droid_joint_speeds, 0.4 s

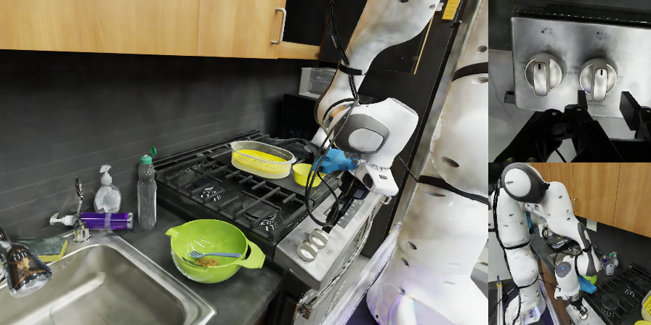R joints 2 1 -26 -169 111 172 38, 220 -151 98, 24 3 -97, 12 -99 0, 40. Camera 17 528 522, 55 -74 -38, -77 -63 11

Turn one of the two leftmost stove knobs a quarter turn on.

[0.01, 0.16, -0.01, 0.07, 0.15, -0.09, -0.13, 0.55]
